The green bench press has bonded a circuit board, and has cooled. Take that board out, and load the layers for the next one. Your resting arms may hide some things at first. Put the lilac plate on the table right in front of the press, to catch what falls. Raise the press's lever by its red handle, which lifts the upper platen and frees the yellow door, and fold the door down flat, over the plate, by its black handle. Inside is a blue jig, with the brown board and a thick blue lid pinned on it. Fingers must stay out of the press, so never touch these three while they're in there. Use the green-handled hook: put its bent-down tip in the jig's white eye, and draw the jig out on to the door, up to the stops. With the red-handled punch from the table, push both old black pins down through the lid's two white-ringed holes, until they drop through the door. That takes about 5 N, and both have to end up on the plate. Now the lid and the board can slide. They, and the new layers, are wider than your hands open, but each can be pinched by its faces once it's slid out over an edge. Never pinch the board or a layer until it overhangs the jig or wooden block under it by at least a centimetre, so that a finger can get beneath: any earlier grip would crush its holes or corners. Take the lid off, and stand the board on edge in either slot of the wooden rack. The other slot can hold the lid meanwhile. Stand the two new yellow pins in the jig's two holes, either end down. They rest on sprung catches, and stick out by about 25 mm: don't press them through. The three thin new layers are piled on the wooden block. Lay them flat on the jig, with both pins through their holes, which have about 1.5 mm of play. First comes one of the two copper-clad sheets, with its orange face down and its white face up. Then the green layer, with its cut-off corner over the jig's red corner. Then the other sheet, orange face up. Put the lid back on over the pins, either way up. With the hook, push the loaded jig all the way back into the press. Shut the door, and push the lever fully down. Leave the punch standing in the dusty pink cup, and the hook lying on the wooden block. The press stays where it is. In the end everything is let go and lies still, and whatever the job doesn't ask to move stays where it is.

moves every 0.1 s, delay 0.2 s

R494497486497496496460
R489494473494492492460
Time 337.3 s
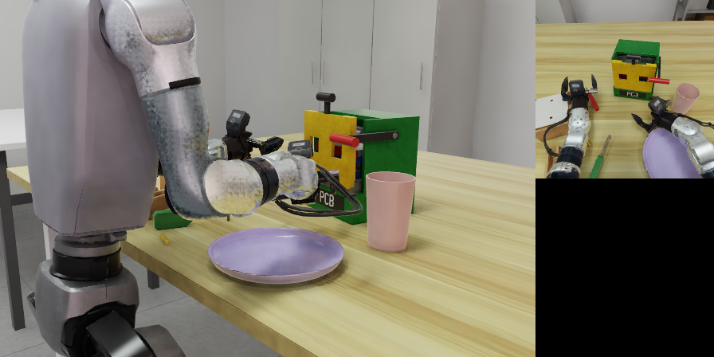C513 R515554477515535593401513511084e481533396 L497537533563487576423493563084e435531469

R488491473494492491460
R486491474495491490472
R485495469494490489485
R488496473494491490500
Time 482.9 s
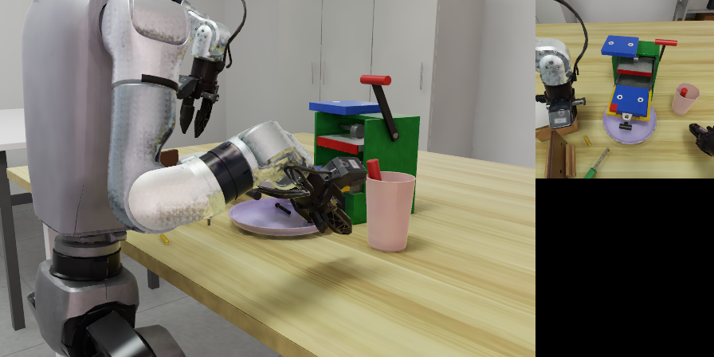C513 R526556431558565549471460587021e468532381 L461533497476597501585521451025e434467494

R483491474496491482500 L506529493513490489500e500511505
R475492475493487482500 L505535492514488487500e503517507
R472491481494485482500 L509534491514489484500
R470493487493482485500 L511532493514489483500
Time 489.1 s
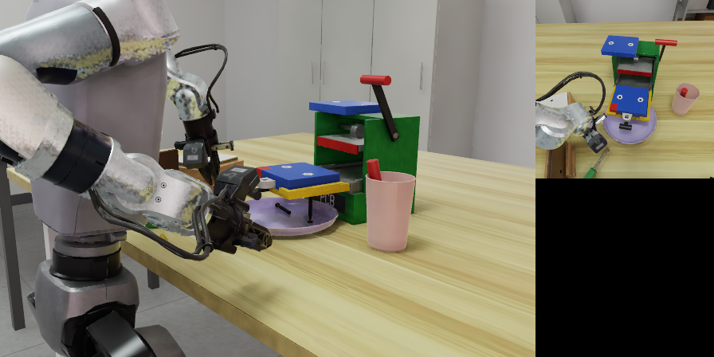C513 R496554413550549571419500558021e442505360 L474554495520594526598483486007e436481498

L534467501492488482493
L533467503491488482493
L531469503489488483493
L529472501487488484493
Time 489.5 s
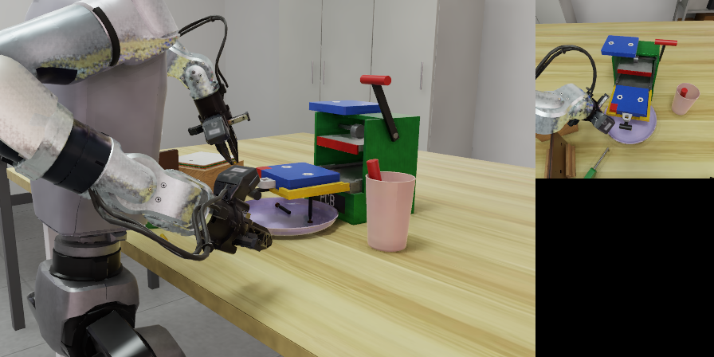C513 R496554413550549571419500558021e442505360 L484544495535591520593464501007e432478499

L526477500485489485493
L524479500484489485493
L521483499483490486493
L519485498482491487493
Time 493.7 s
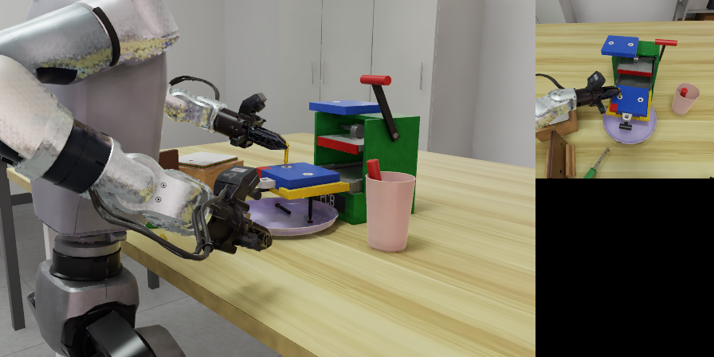C513 R496554413550549571419500558021e442505360 L507537493589532468534500594007e425504497

L500506500
L500508500
L499509499
L498511499
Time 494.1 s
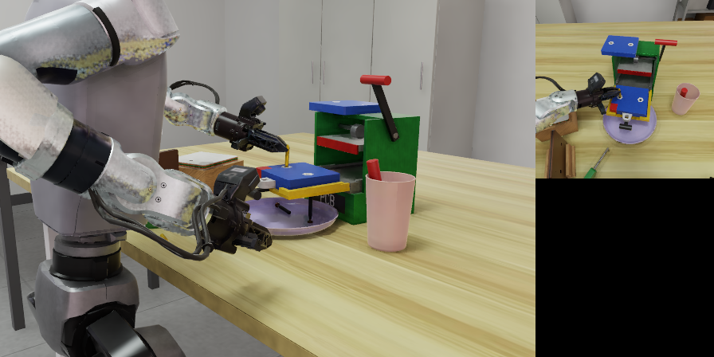C513 R496554413550549571419500558021e442505360 L508538493590530468533500594007e426505497

L498512498
L498515498
L500500500500500500493
L500500500
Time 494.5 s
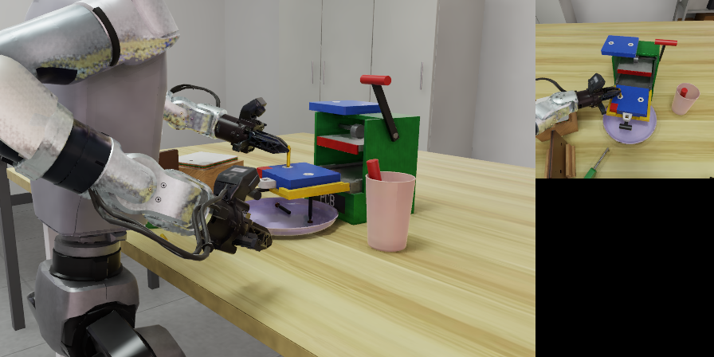C513 R496554413550549571419500558021e442505360 L508538493591528468534499594007e426506496

L500500498
hold
hold
hold
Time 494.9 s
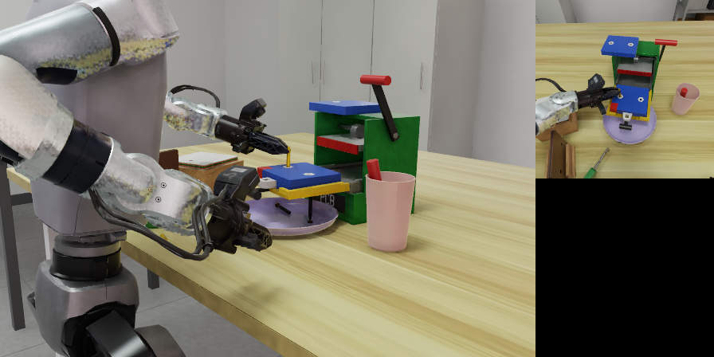C513 R496554413550549571419500558021e442505360 L508539494591528468533499594007e426506496

L500502499
L500504499
L500505499
L499506499
L499507498
L500500500500500500494
hold
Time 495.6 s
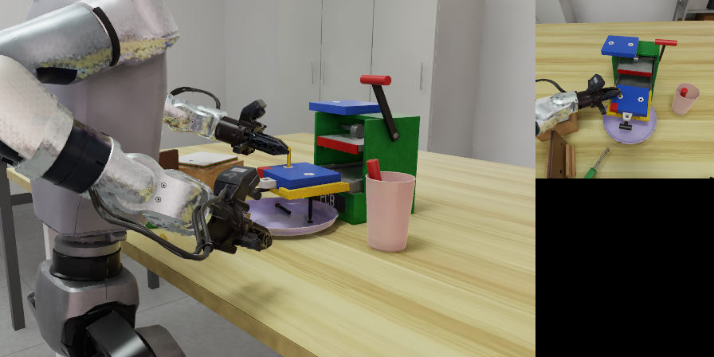C513 R496554413550549571419500558021e442505360 L508539494591527468533499594007e427507496

hold
hold
hold
L500496499
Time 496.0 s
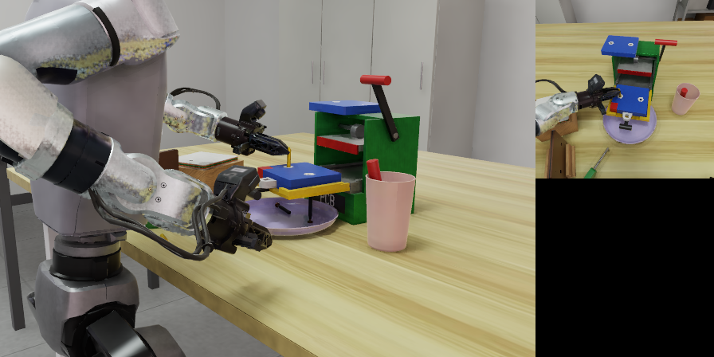C513 R496554413550549571419500558021e442505360 L508539494591527468533499594007e427507496

L499493499
L499490500
L499489500
L500492501
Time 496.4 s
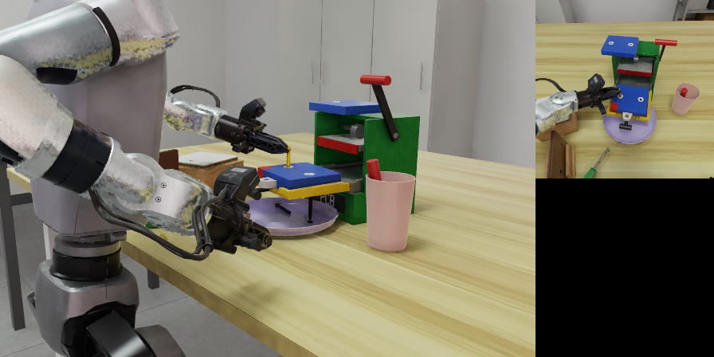C513 R496554413550549571419500558021e442505360 L508538494591528468534498594007e426506496

L500496501
L501498502
L501498502
L501499502
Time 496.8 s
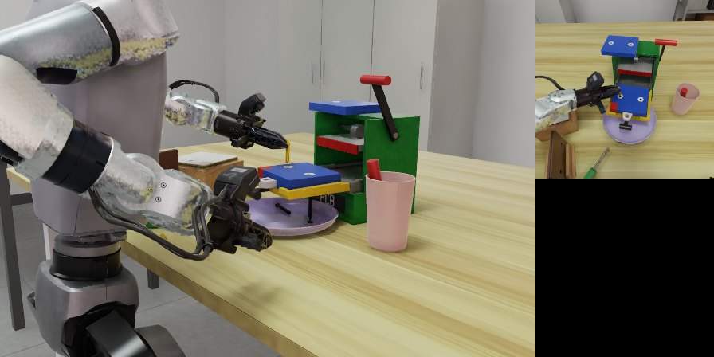C513 R496554413550549571419500558021e442505360 L508536493590528468534498594007e425505497

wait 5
L500501498
L499503497
L499504496
L499506495
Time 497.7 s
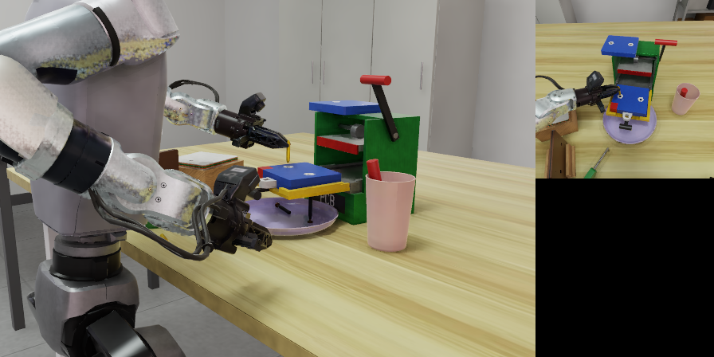C513 R496554413550549571419500558021e442505360 L508536494591528469533499594007e425505497

L499508496
L498509497
L498510499
L497511499
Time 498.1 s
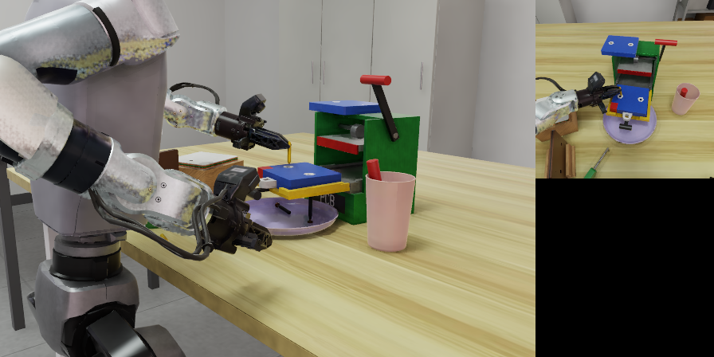C513 R496554413550549571419500558021e442505360 L508536493591526469533499594007e426506497

L498512499
L497513499
L497514498
L497517497
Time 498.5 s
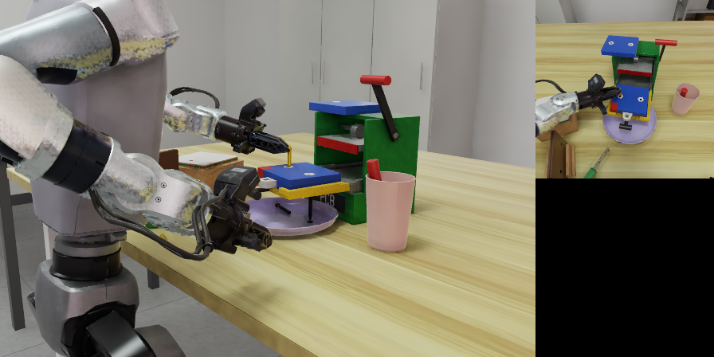C513 R496554413550549571419500558021e442505360 L508538493592525469533498595007e426507496

L500500500500500500494
L500500500
L499501498
hold
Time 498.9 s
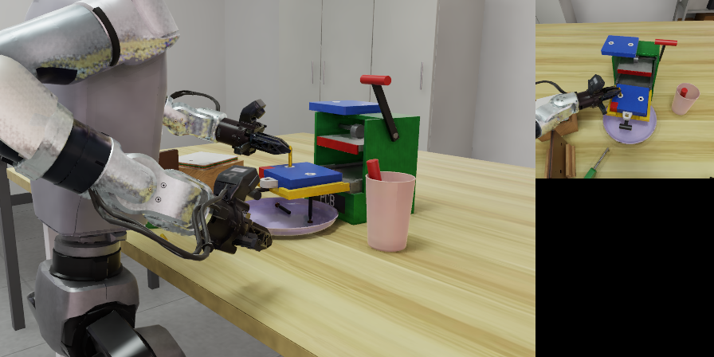C513 R496554413550549571419500558021e442505360 L509539494592524469532497595007e427508496

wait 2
L500503499
L500505499
L499507500
L499508499
L499509498
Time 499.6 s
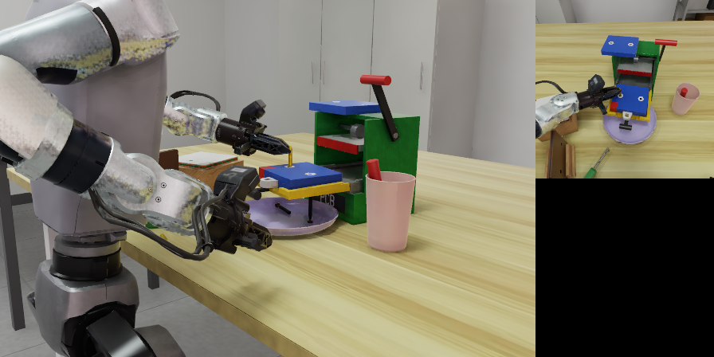C513 R496554413550549571419500558021e442505360 L509539494592524469533497595007e427508495

L500500500500500500494
hold
hold
hold
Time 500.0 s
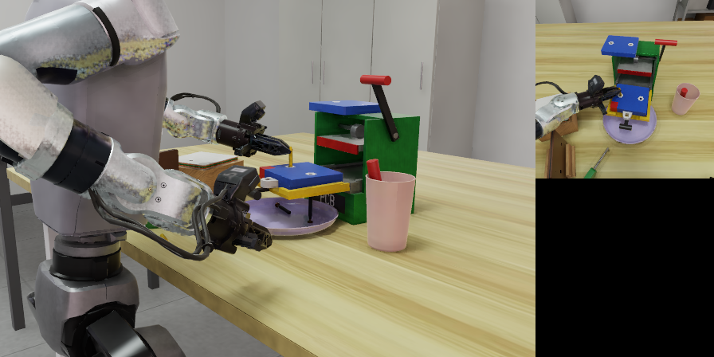C513 R496554413550549571419500558021e442505360 L509539494592523469533497594006e427509495

hold
hold
hold
L499495500
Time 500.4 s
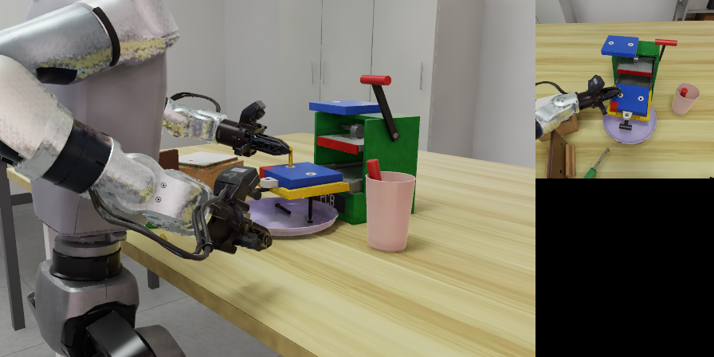C513 R496554413550549571419500558021e442505360 L509539494592523469533497594006e427509495

L498489500
L499490499
L500495499
hold
hold
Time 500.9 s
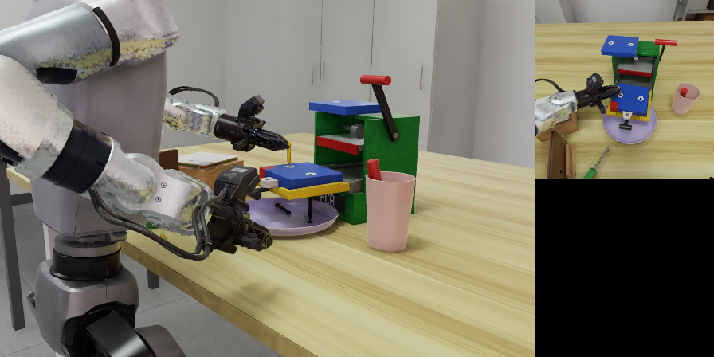C513 R496554413550549571419500558021e442505360 L508536494592524469533496594006e426507496

hold
L502501500
L503503500500500502494
L502504500
L501506500
L500509499
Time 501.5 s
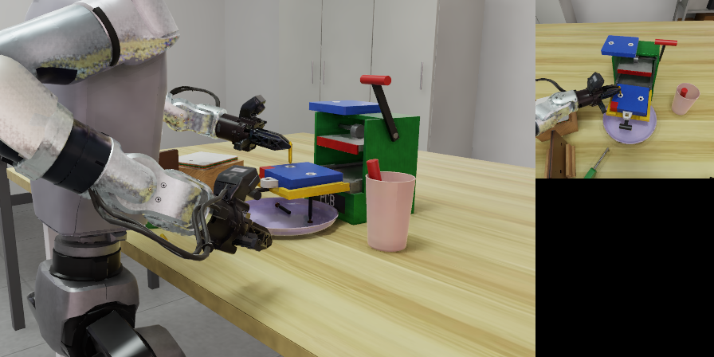C513 R496554413550549571419500558021e442505360 L509536494592524469533497594006e426507496

L499510499
L499511498
L499511498
L499513498
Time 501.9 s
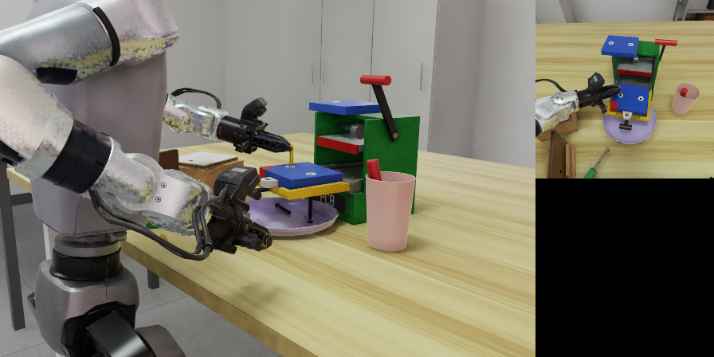C513 R496554413550549571419500558021e442505360 L509538494592524469532497595006e427508496

L498515499
L498515499
L500500500500500500494
L500500500
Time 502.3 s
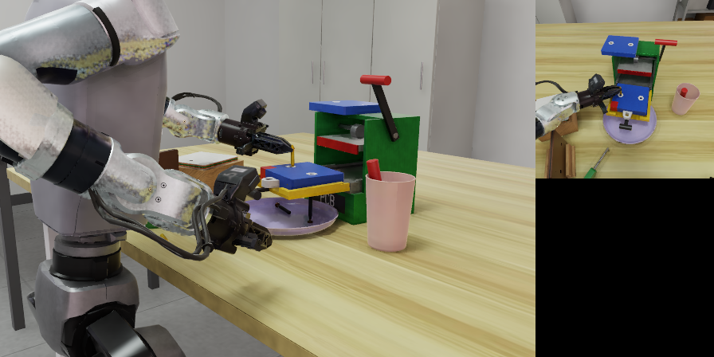C513 R496554413550549571419500558021e442505360 L510538494593521468533496594006e428509495

L500502501
L500502502
L500502501
L500504501
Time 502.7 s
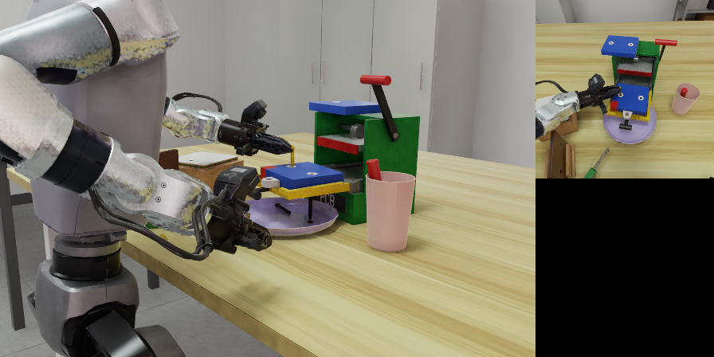C513 R496554413550549571419500558021e442505360 L510538494592521468534496594006e428509495

L500506501
L500508501
L499509500
L500500500500500500494
L500500500
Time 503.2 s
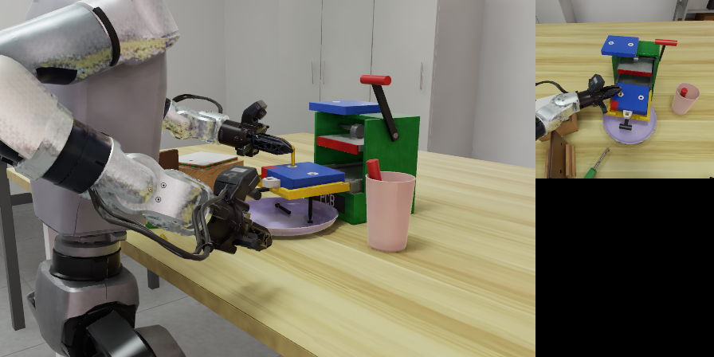C513 R496554413550549571419500558021e442505360 L510538495593520468533496594006e429510495

hold
hold
hold
L500498500
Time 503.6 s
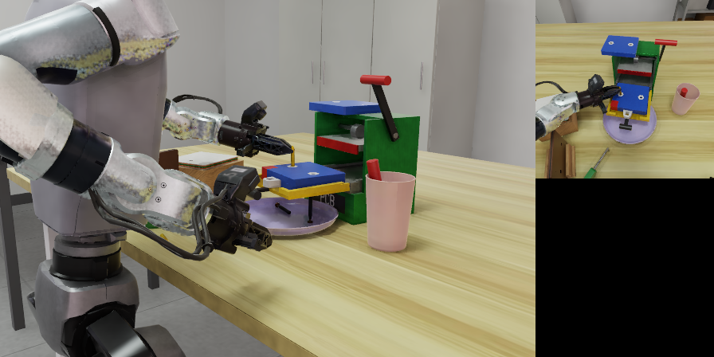C513 R496554413550549571419500558021e442505360 L510539495593521468533496594006e429510495

L499495500
L499492500
L499490499
L500493498
L500497498
L501499499
